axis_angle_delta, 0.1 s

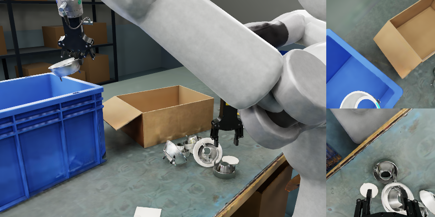R 275 2 110, -1 0 -100, 51 86 0, 53. L 568 304 340, 34 -20 -92, -64 -76 -7, 5. Camera -195 628 479, 73 -60 -33, -63 -77 0

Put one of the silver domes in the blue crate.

right position: 0.0 0.3 0.0; rotation: -0.48 -0.64 0.59 0.9; gripper: 5.2
left position: 4.1 3.2 -3.6; rotation: -0.01 0.39 0.92 6.4; gripper: 0.0
